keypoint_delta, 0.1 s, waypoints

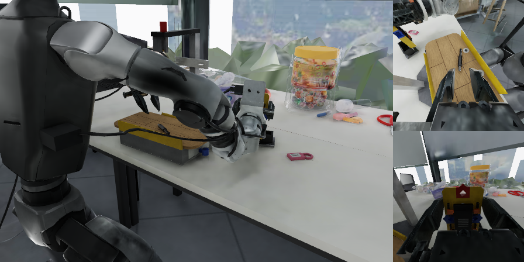R 147 238 762, 26 -13 96, 96 4 -26, 64. L -114 263 782, 46 59 -66, -85 8 -52, 26. Camera 359, 0 38 92, 100 0 0

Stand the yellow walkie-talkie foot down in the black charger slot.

R508510497544495488464489508 L458490503530516526534492534
